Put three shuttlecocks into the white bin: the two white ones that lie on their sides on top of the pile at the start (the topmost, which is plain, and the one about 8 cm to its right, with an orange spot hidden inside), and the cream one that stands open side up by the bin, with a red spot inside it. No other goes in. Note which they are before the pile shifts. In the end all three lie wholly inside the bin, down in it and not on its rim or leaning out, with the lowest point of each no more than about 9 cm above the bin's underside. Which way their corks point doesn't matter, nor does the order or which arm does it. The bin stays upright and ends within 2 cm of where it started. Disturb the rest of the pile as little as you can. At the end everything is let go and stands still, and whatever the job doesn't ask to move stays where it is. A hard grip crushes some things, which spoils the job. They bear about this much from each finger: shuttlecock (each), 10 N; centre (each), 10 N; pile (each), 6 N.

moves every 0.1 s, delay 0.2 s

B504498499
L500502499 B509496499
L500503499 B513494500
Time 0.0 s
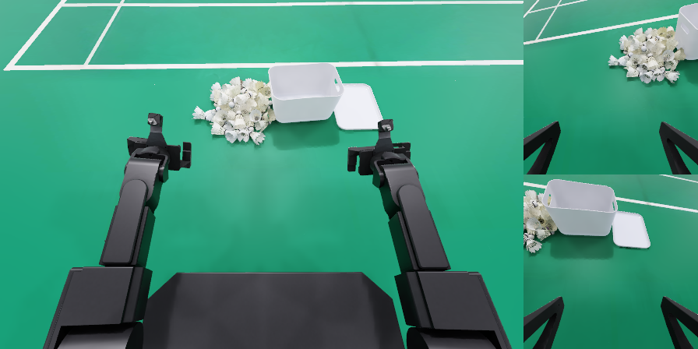C560 R572636354509554584598482501099e580611237 L431633353487553584598518504099e430610235

L500502499 B517492500
L500502499 B518491500
B519491500
L500502499 B519491500
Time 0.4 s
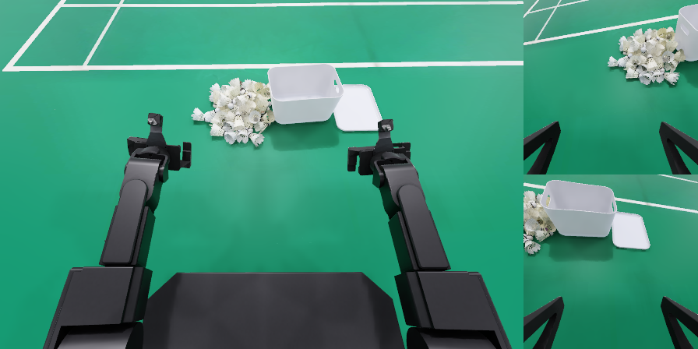C560 R573636355509554584598482501099e580611238 L432633354487553584598518504099e430610236

B519491500
B519491500
B518492500
B518492500
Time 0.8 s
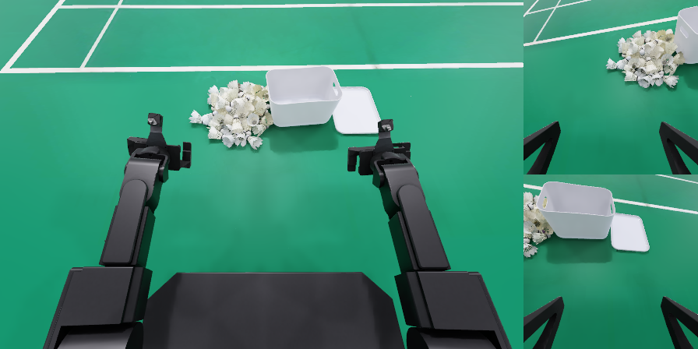C560 R578631351510554583598482499099e582606234 L437628353489553584598518502099e433605235

B518492500
B518491500
B518491500
B519491500
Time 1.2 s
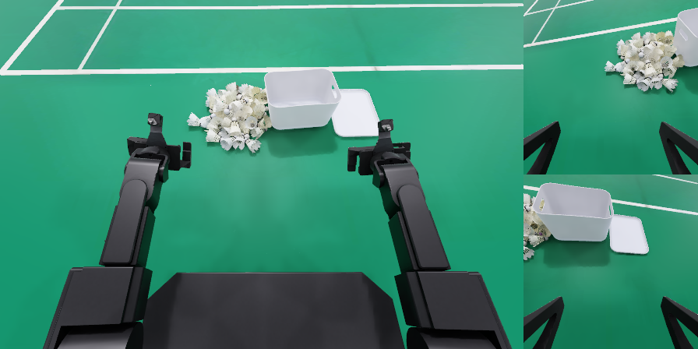C560 R580633348510554583598482500099e585607231 L439630350489553584598518502099e435607232

B519491500
B519491500
B519491500
B518492500
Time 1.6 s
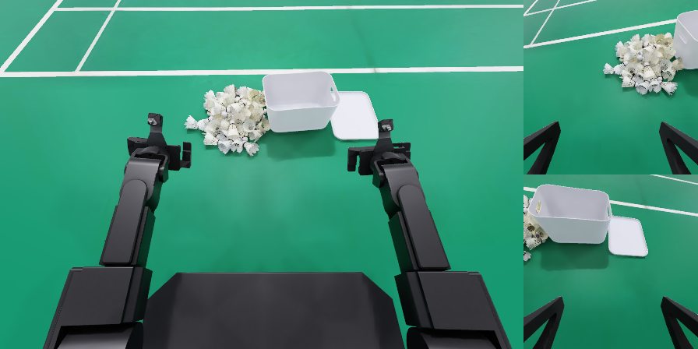C561 R576634347511554583598482499099e580608229 L436631349489553584598518501099e431608232

B518492500
B518492500
B518491500
B518491500
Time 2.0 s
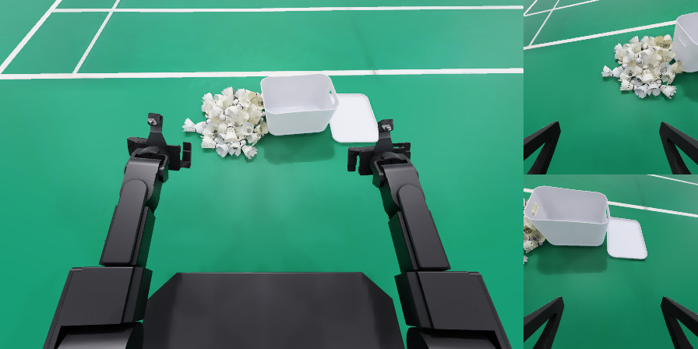C561 R575635349510554583598482499099e580609232 L434632350489553584598518502099e430609233

B518491500
B519491500
B519492500
B519492500
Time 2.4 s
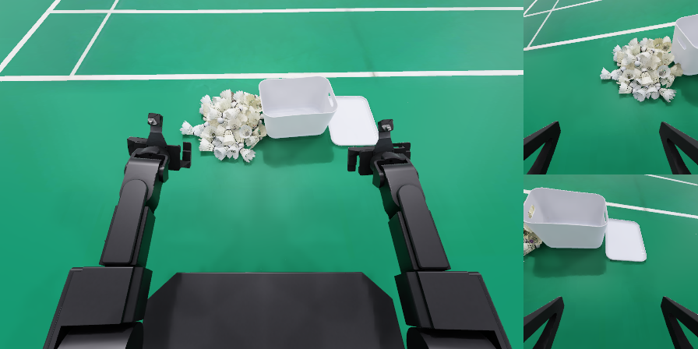C560 R578631352510554583598482500099e584606234 L437629353489553584598518502099e434605235

B518492500
B518491500
B518491500
B518491500
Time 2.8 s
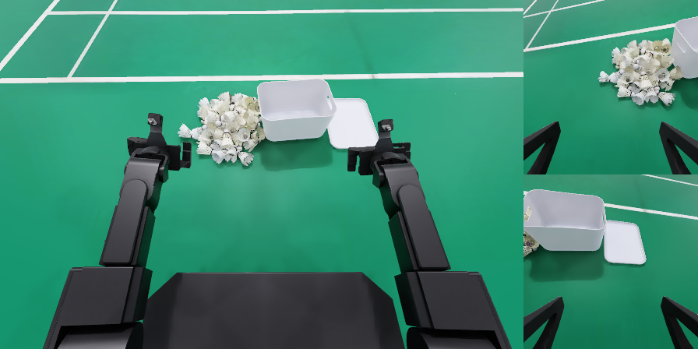C560 R577632350510554583598482500099e582607233 L436630351488553584598518502099e433607234

B519491500
B519491500
B519491500
B518491500
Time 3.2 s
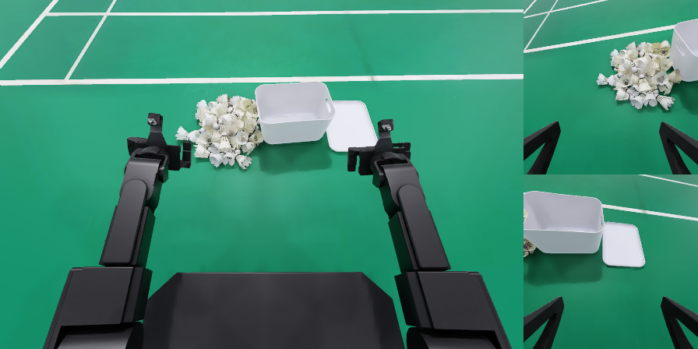C561 R579634348511554583598482498099e582608230 L438631351490553584598518501099e433608233

B518492500
B518492500
B518492500
B518492500
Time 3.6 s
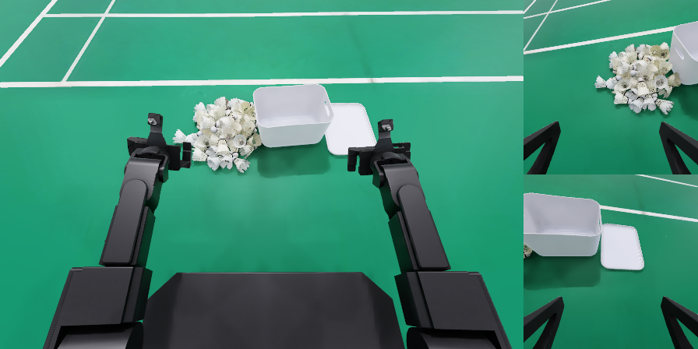C560 R574632346510554583598482499099e579606229 L433629348489553584598518502099e429606230

B519491500
B519491500
B519491500
B519491500
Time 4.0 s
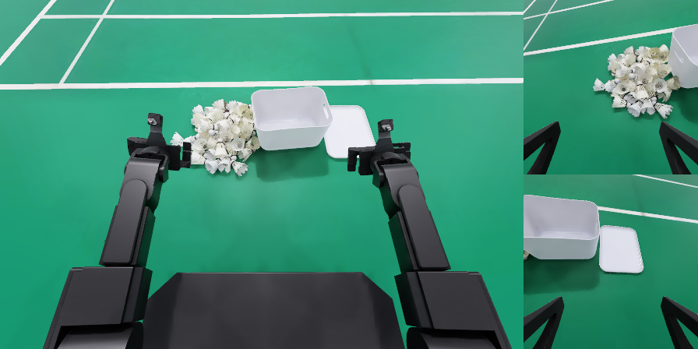C560 R576633350510554583598482499099e581607233 L435630352489553584598518502099e431607234

B518491500
B518491500
B518492500
B518492500
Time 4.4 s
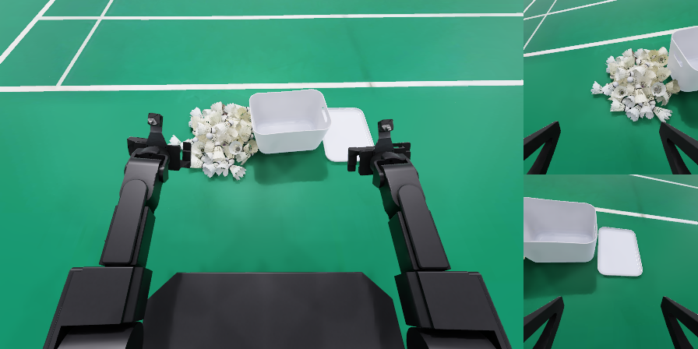C561 R578631348511554583598482498099e581605230 L437628351490553584598518501099e432605233

B518492500
B519491500
B519491500
B519491500
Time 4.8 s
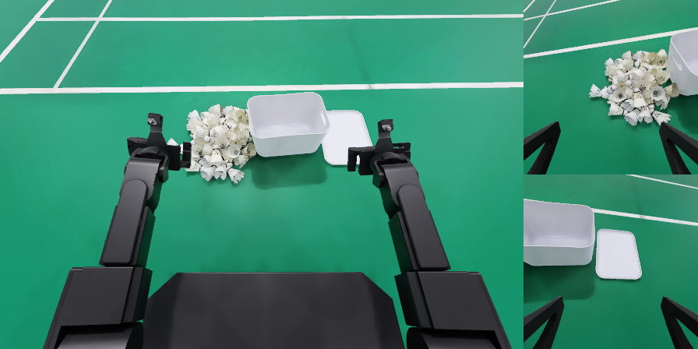C560 R579631347511554583598482498099e583605230 L438628350490553584598518501099e433605232

B519491500
B518491500
B518491500
B518492500
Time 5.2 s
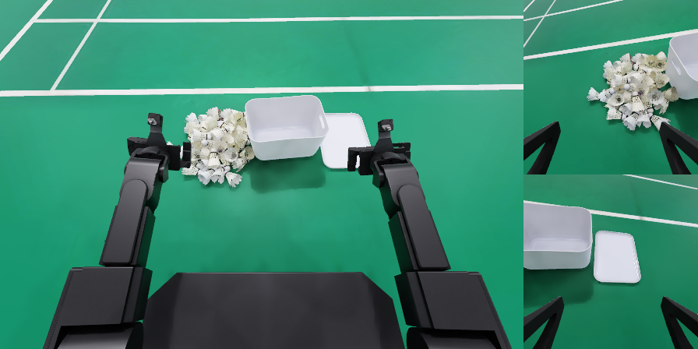C560 R577632350511554583598482499099e581607233 L436629353489553584598518501099e432606235

B518492500
B518492500
B518491500
B519491500
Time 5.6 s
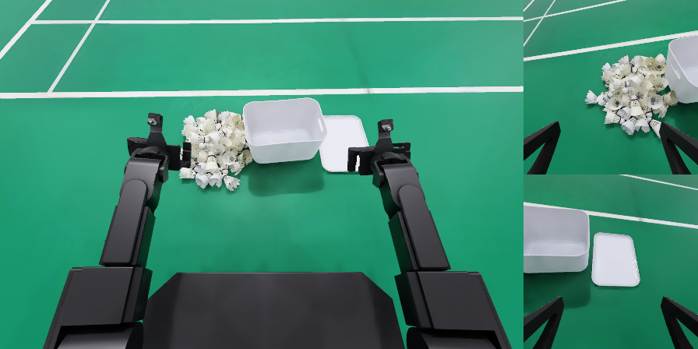C560 R577632350511554583598482499099e581606233 L436629353489553584598518501099e432606235

B519491500
B519491500
B519491500
B518492500
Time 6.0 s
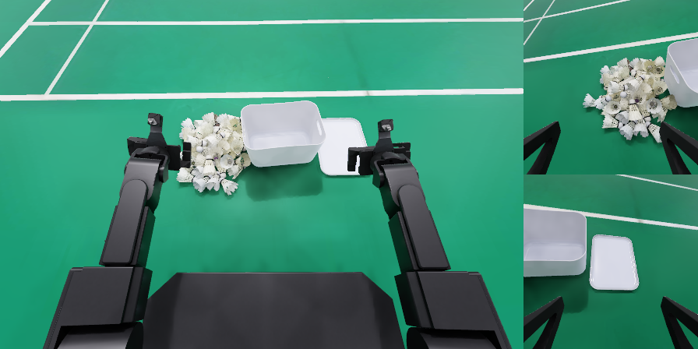C560 R578631349511554583598482499099e582606231 L437629351489553584598518502099e433606233

B518492500
B518492500
B518491500
B518491500
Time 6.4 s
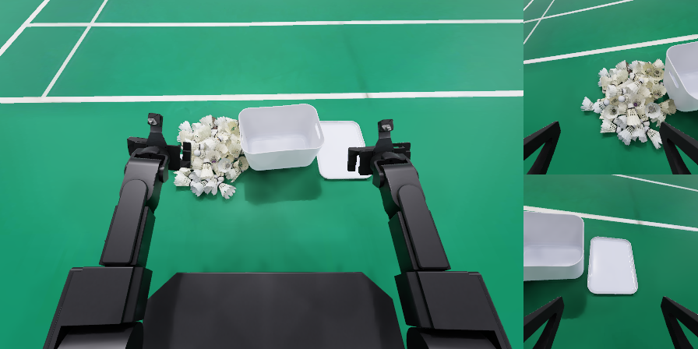C560 R577633351511554583598482499099e582608233 L436630353489553584598518501099e432607235

B519491500
B519491500
B519491500
B519491500
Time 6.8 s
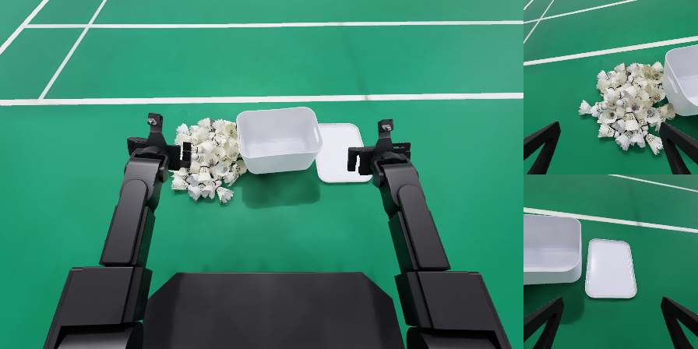C560 R578627346511554583598482499099e583602229 L437624348489553584598518502099e433601230

B518492500
B518492500
B518492500
B518491500
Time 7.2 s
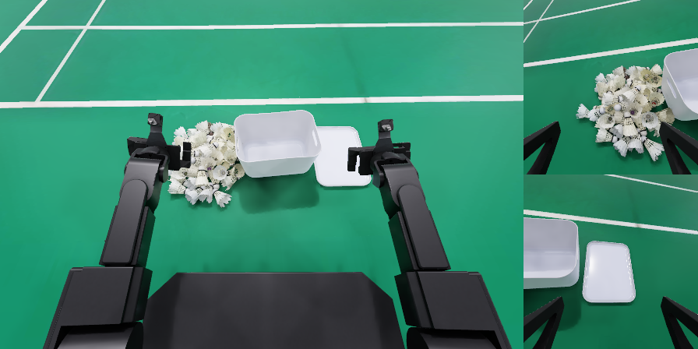C560 R577632349511554583598482499099e581606232 L436629352489553584598518501099e431606234

B518491500
B519491500
B519491500
B519491500
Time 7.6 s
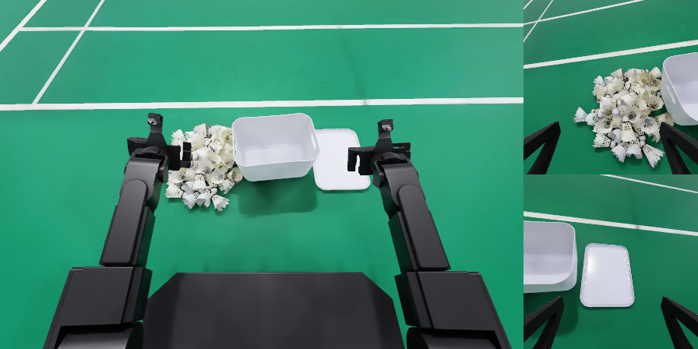C560 R576632348510554583598482499099e581606230 L435629349489553584598518502099e431606232

B519491500
B518492500
B518492500
B518492500
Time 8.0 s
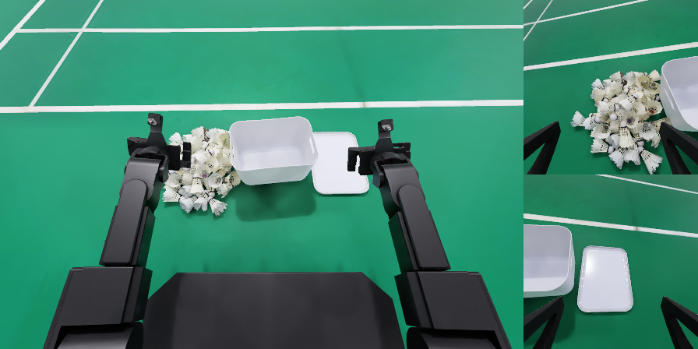C560 R575632348510554583598482499099e580606230 L434629349489553584598518502099e430606232

B518491500
B518491500
B519491500
B519491500
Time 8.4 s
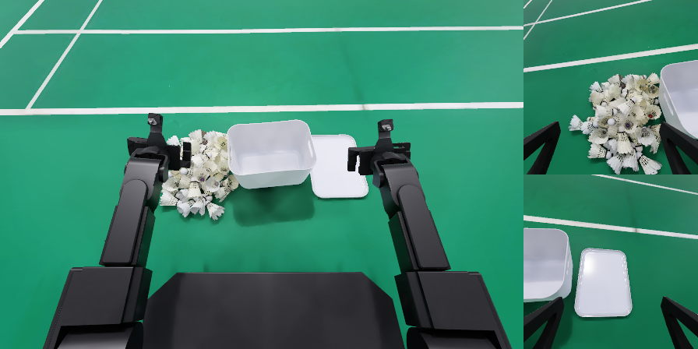C560 R578634348509554584598482500099e584608231 L437631349488553584598518503099e434608231

B519491500
B519491500
B518492500
B518492500
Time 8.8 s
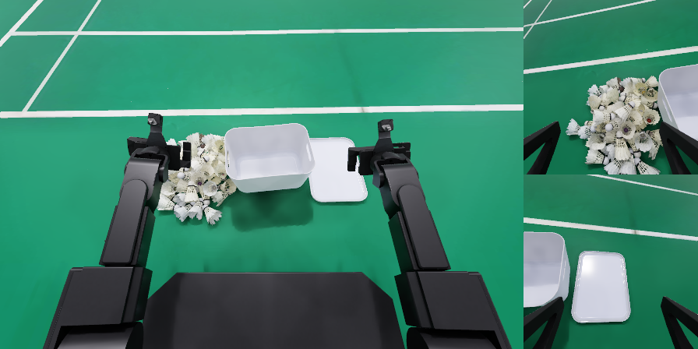C560 R575634346511554583598482499099e579608228 L434631348489553584598518501099e430608230

B518492500
B518491500
B518491500
B519491500
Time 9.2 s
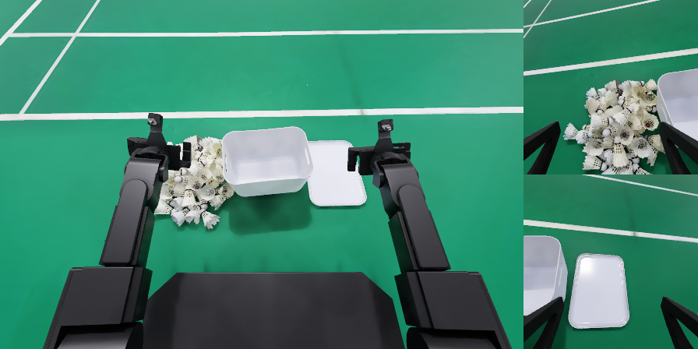C560 R573631350511554583598482498099e577605232 L432628353489553584598518501099e427605235

B519491500
B519492500
B519492500
B518492500
